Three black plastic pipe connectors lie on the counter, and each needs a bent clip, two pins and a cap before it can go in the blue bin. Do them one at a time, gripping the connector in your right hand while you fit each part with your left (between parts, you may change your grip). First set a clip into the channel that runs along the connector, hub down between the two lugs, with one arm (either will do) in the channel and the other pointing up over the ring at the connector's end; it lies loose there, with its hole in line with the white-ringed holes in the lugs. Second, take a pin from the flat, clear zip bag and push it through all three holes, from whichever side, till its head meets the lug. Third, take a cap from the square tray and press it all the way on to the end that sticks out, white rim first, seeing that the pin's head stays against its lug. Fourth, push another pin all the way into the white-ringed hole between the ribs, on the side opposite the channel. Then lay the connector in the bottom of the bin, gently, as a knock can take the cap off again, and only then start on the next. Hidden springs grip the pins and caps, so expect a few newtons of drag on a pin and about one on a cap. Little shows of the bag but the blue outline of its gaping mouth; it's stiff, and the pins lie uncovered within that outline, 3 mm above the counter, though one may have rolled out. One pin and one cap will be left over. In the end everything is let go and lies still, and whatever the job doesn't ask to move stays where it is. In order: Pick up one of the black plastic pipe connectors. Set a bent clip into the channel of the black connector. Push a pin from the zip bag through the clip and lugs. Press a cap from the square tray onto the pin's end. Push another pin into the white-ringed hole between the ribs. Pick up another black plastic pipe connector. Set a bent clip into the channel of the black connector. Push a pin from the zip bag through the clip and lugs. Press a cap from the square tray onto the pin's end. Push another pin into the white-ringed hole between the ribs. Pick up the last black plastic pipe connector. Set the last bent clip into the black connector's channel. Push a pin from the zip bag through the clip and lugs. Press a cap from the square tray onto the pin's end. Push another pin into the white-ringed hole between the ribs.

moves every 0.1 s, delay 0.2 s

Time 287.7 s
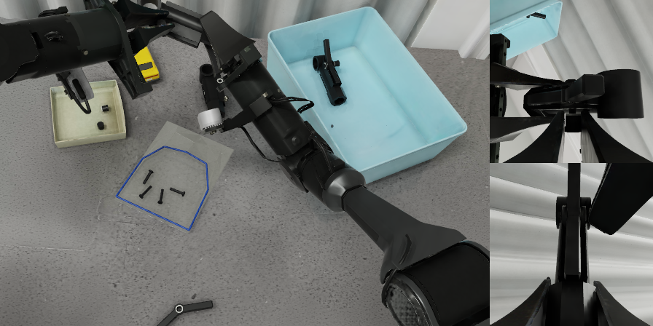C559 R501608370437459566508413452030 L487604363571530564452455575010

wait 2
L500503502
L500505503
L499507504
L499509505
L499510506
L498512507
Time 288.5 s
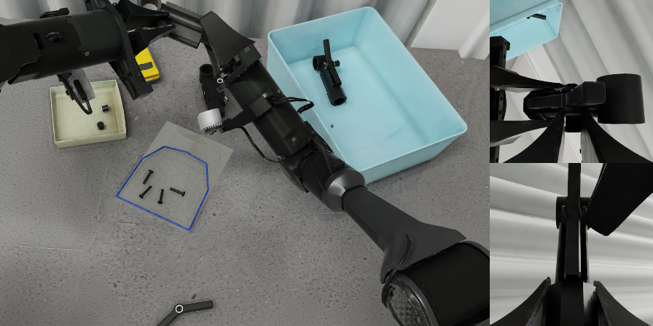C559 R501608370437459566507412452030 L487605363571530563452455575010

R499498499 L498512506
R499497499 L498512506
R499496498 L498511506
R499495498 L498510505
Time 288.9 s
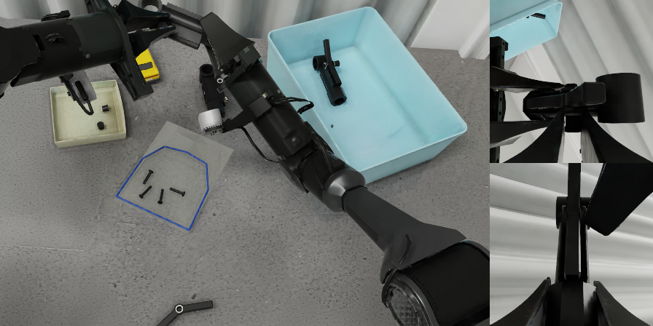C559 R501609370437460567506412453030 L487606364572529563452455575010

R499495497 L498506503
R499495497 L499502501
R499495497 L499499499
R499494497 L499496498
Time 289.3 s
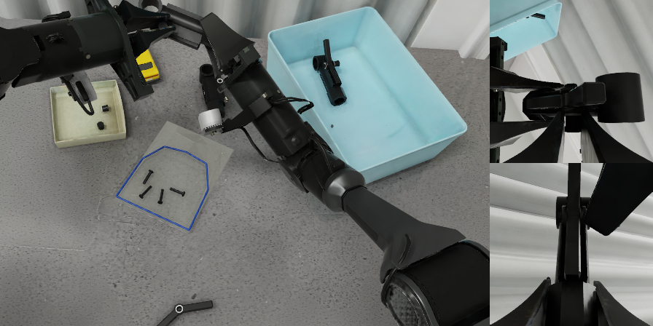C559 R501609370437461567506412453030 L487606364572528563452455575010

R499494497 L500496498
R500495498 L500496498
R500495498 L500497499
R500496498 L500497499
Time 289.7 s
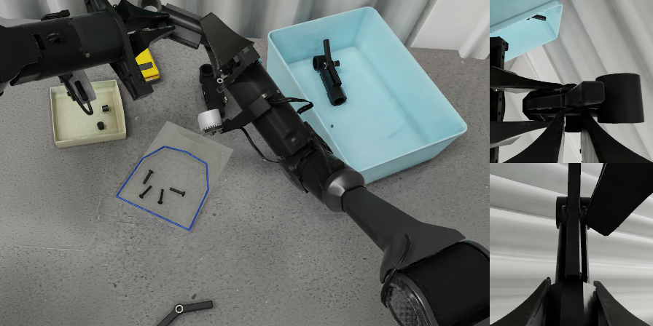C559 R501609370437460567506412453030 L487606364571530563452455575010

R500496499 L500497499
R500496499 L500497499
R500496499 L500497499
R500496499 L500497499
R500496499 L500497499
R500496499 L500498499
R500497499 L500498499
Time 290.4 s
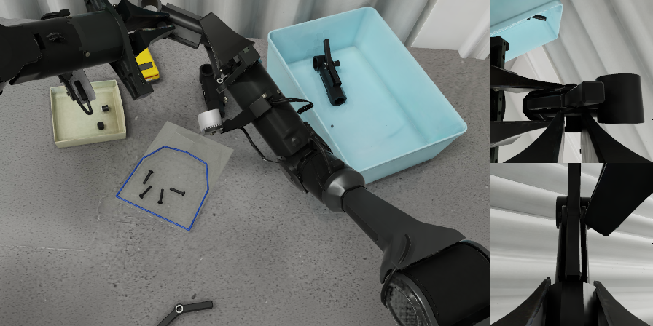C559 R501609370437460566507412453030 L487606364571530563452456575010

R500498499
R500498499
R500498499
R500498499
R500498499
hold
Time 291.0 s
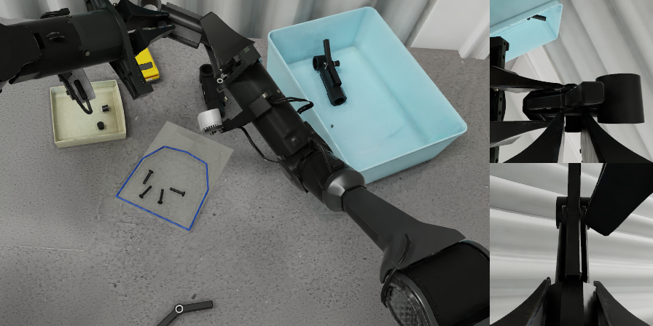C559 R501608370437459566507412453030 L487605364571530563452455575010

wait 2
L500499500501500500518
L500500500501500500518
L499492495501500500513
L496485491
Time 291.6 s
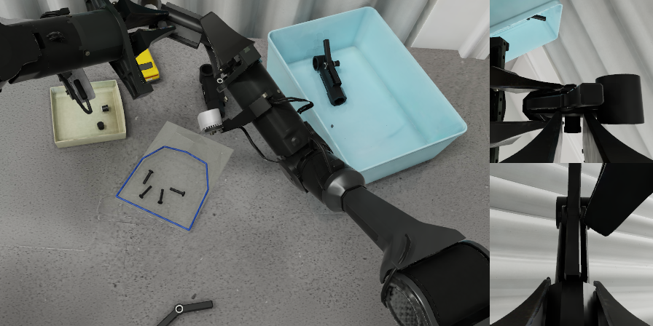C559 R501608370437459566507412453030 L487605364571530563452455576019

L492474482502500501500
L489464474503501502500
R500504502 L480475476509503513500
R499508504498501498490 L474491480514506523500
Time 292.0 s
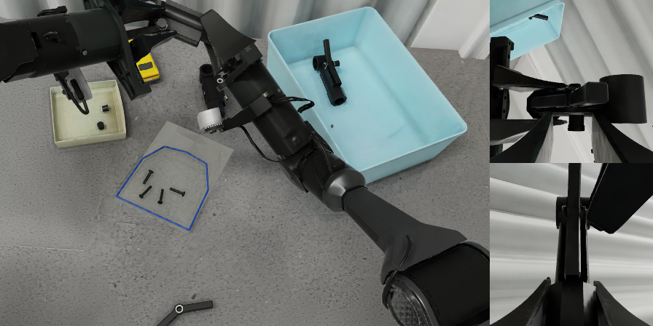C559 R501606369437457565509413451030 L486602361571532563453454576026

R499508504498501498490 L469510486517509531500
R500507504 L468521490518511535500
R500507504 L467526491517512536500
R499507504 L468529490516513537500
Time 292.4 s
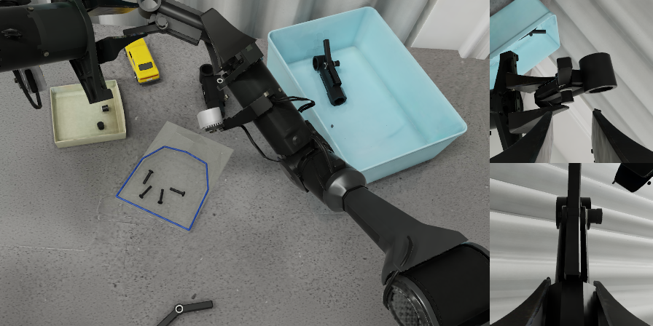C559 R501606369437457565509413451030 L478599356567539563471435570026

R500506499494497502490 L470531490515516537500
R500505494489493506490 L472533489514518537500
R501504485482487512490 L477535489513520536500
R502504479477482516490 L482538489512521536500
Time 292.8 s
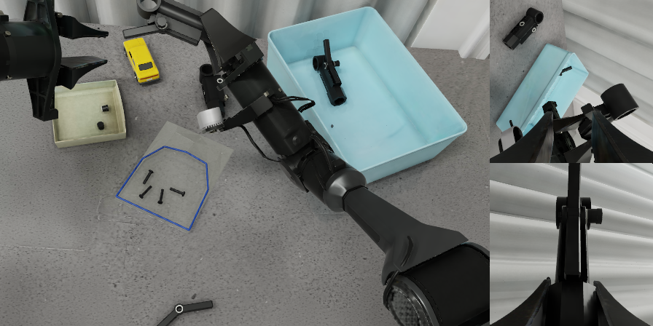C559 R501605368437457564512413453030 L467607353558553562510420559026

R502505475473480518490 L488540489510523535500
R502506474471478519490 L492541489509524534500
R502507473470478520490 L500542488508527533500
R502509474469479519490 L506543488508528532500
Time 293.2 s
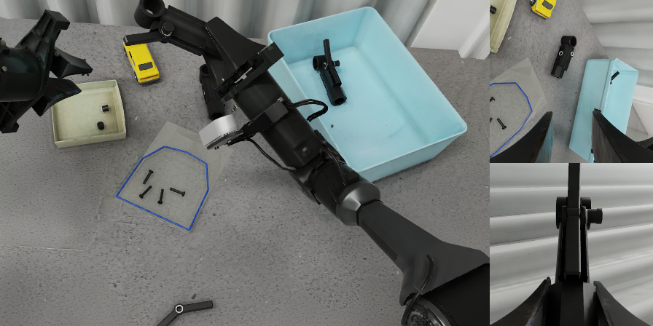C559 R501603360433458561535409477030 L460618349549566557551425542026

R503511474468479519490 L512544488508530531500
R503512474467479519490 L516544489509531531500
R502515475466479518490 L519543489509532530500
R502517476466480518490 L521544490509532529500
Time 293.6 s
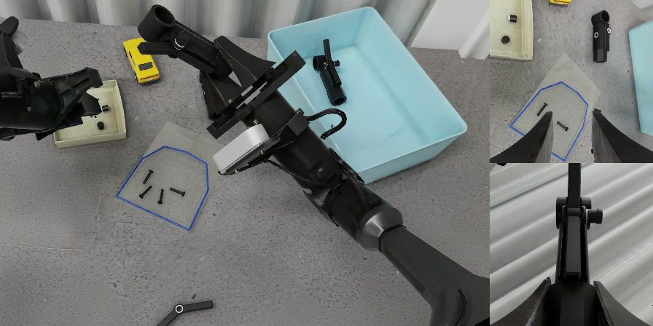C559 R502601349428460557557419515030 L462630345542577548582445516026

R502519476465480517490 L522548490509532528500
R503521477465481517490 L522552491509532527500
R503522477464481516490 L520555491508531525500
R503523478463481516490 L518557491507530524500
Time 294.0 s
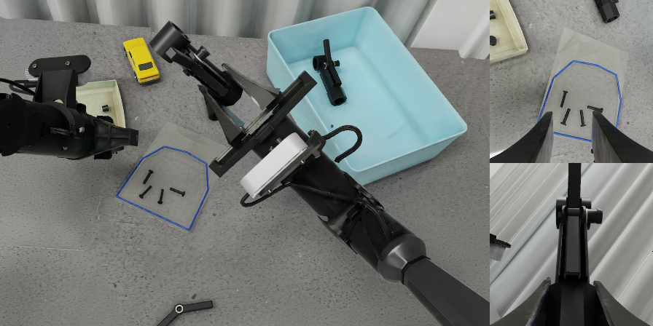C559 R504601338424462553564444552030 L470642341535583543594471481026

R503525479463481516490 L513554493506524519500
R503526479462482515490 L509551495505519515500
R503528480462482514490 L505541497503512510500
R503529480461483514490 L502534498502508507500
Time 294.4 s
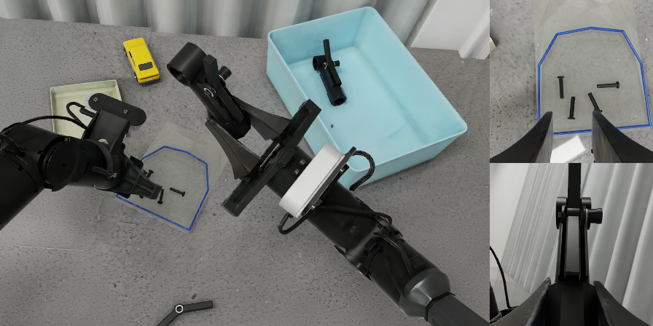C559 R506601327420464548557479579030 L476658338529587539588492452026

R502531482460483513490 L500522499501505505500
R503532483460484513490 L499515499501504505500
R503534483460484512490 L499510499500503504500
R503535484459484512490 L499509498500503504500
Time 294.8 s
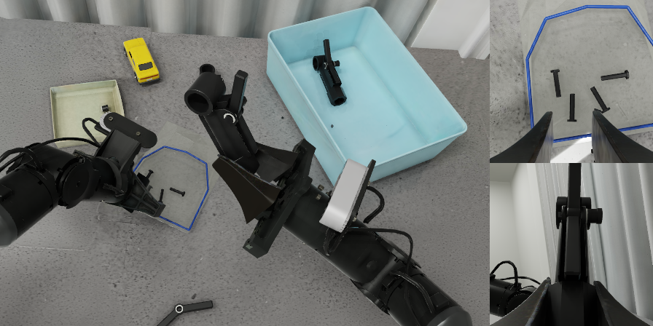C559 R508603315417466543539520590030 L477665337528588539585496447026

R502535486461485510490 L499510498500503504500
R502534488462487509490 L499510498500503504500
R502532492467490507490 L499510498500503504500
R501531496470492505490 L498510498500503504500
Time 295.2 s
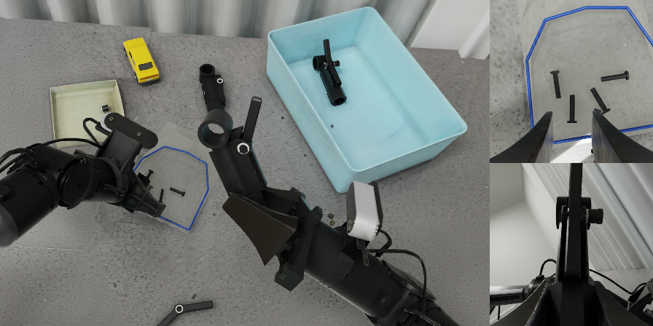C559 R510607305414468539515556581030 L477665337528587539585497447026

R500531501474494503490 L498509498500503504500
R499530505477496501490 L498509498500503504500
R498527510483499499490 L498509498500503504500
R498525513488501497490 L498509498500503504500
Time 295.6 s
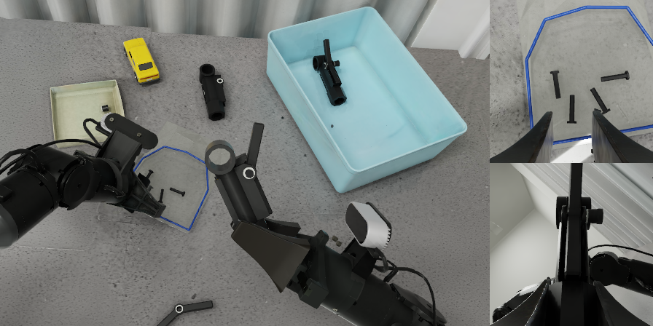C559 R511609298412468536500575566030 L477666337528587540585497447026

R497524516491503496490 L499509498500503504500
R497524517492503496490 L498509498500503504500
R497523517492503496490 L499509498500503504500
R498523517492504496490 L498509498499503504500
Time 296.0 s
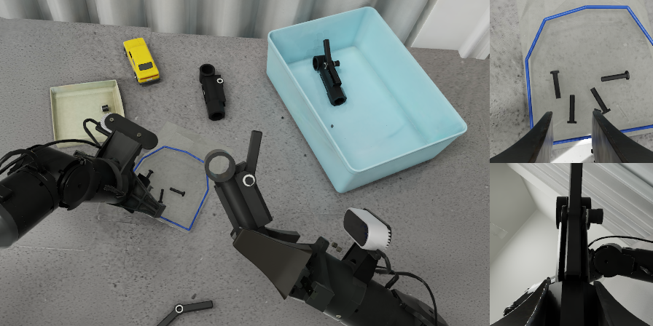C559 R512610296412469535496579561030 L477666337528587540585497447026

R498523518492504496490 L498508498499503504500
R497523518492504496490 L498508498500503504500
R497522518492504496490 L498508498499503504500
R497523518492504496490 L498509498499503504500
R498523519492504496490 L498509498499503504500
R498523519493504496490 L498508498499503504500
R498523519492504496490 L498509498499503504500
R498523519492504496490 L498509498499503504500
R498523520492504495490 L498509498499503504500
R498523520492504495490 L498509498499503504500
R498523519492504496490 L498508498499502504500
R498522519492504496490 L498508498499502504500
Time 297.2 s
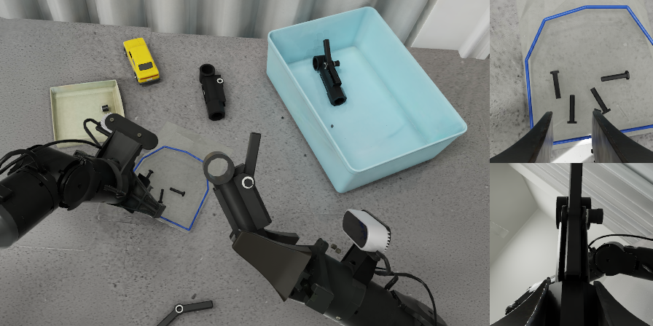C559 R511610296412469535496579561030 L477666337528587540585497447026

R498522519493504496490 L499509498499503504500
R498522519493504496490 L499509498499503504500
R498522519493504496490 L499508498499503504500
R498522519492504496490 L499508498499503504500
R498523519492504496490 L499508498499503504500
R498521518493504496490 L498508498499503504500
R498520517493504496490 L499508498499503504500
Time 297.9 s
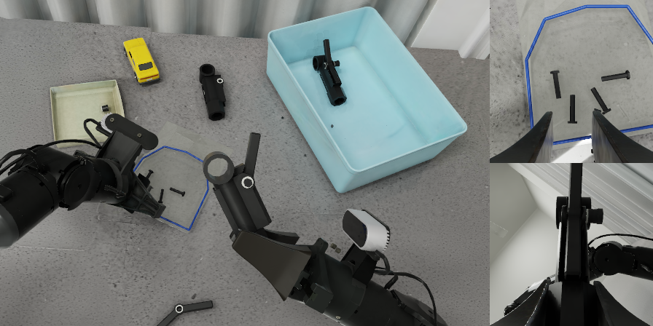C559 R511611296411469535496579561030 L477666337528587540584497447026

R498519517493504496490 L499507498500502503500
R498519517493504496490 L499506498500502503500
R498519517493504497490 L499505498500502503500
R498519517493504497490 L499505498500502503500
